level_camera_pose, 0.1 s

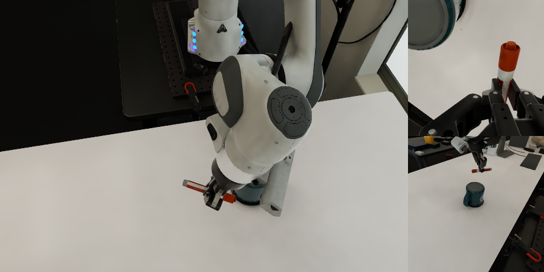R 14 688 332, -30 95 11, -34 0 -94, 16. Camera 816, 0 82 57, 100 0 0
R503672333470595511466500406016

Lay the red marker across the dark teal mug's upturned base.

R512668340471595511465500406000
